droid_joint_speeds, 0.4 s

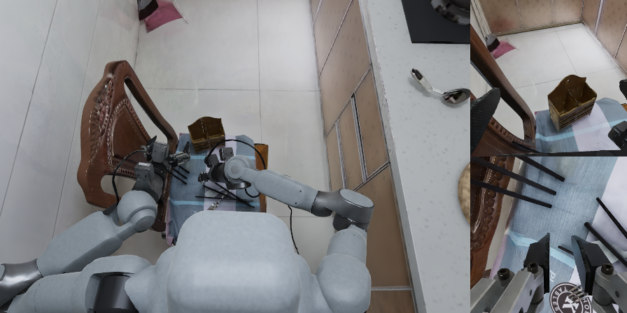R joints -18 69 -48 88 111 -32 43, 416 141 133, 13 47 -87, 33 -85 -40, 23. L joints 74 -23 -14 -142 -71 20 -47, 452 213 417, 88 -11 -46, -13 -99 -1, 100. Camera 4 -3 1379, 38 1 -92, 5 -100 1

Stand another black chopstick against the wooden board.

[0.46, 0.05, -0.65, -0.13, -0.64, -0.31, -0.62, 0.76, 0.00, 0.00, 0.00, 0.00, 0.00, 0.00, 0.00, 0.00]
